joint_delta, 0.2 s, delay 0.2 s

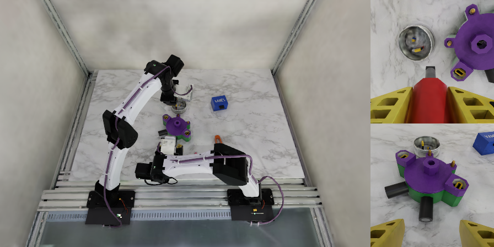R joints 83 118 85 -62 63 89, 200 39 119, 88 -16 -45, -13 -99 9, 51. L joints -33 129 139 -83 0 66, 405 34 190, 23 -17 -96, -95 16 -26, 30. Camera -171 -4 943, 51 -2 -86, -1 -100 1

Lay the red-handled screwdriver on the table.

R504480513488512529501 L551420300745504336470
